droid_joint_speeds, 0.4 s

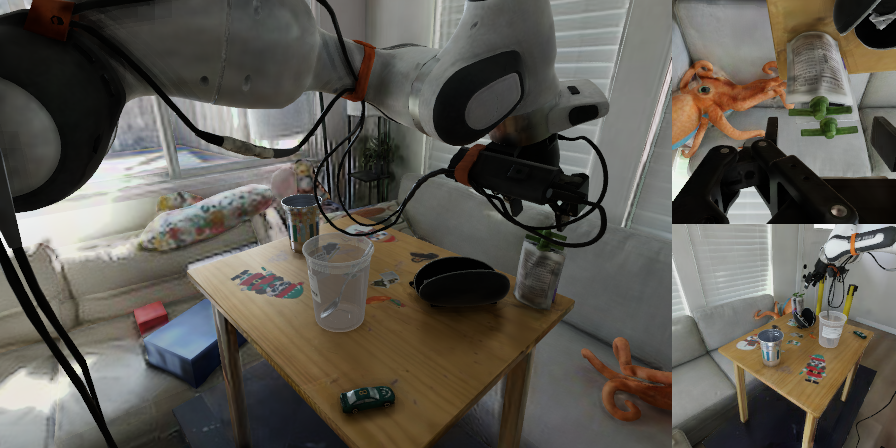R joints -28 21 8 -82 4 133 -12, 745 -275 183, 49 -9 -87, 18 98 0, 70. Camera 132 -453 413, 64 67 -39, 72 -70 -2

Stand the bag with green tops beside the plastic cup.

[0.04, 0.34, 0.02, 0.24, -0.04, 0.08, -0.05, 0.01]
